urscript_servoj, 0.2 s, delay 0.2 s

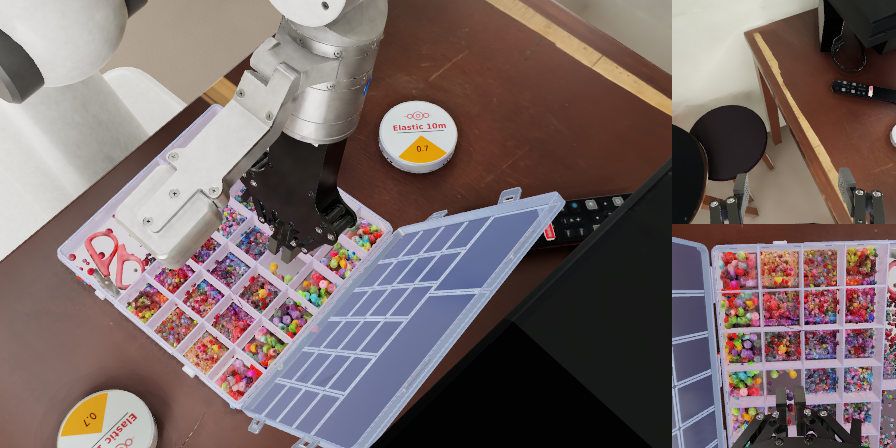R joints 97 -8 -130 -88 -86 -65 -6, 296 -7 34, 1 -27 -96, -100 -6 1, 5. L joints 51 32 -77 -125 -31 44 -69, 255 441 285, 75 -29 -59, -37 -93 -1, 71. Camera 491 -169 555, -30 34 -89, 74 67 0
servoj([1.6983, -0.1417, -2.2652, -1.5428, -1.4962, -1.1307, -0.0975]) # right
rq_move(235) # right
servoj([0.8966, 0.5663, -1.3463, -2.1838, -0.5352, 0.7753, -1.2014]) # left
rq_move(0) # left

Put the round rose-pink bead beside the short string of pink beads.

servoj([1.7328, -0.0769, -2.2352, -1.6084, -1.4865, -1.0964, -0.0804]) # right
rq_move(245) # right
